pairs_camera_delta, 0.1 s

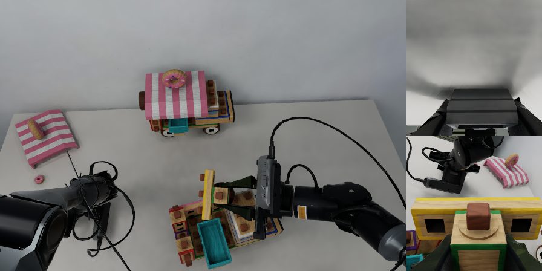R 45 118 603, -91 0 41, 7 -98 16, 31. L -376 205 797, -70 40 59, 3 84 -55, 38. Camera 800, 0 -54 -84

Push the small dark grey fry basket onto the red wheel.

R: grip=-31 | L: position x=+4 y=-24 z=-26 rotation rx=+2.2 ry=+0.1 rz=-0.8 grip=-38
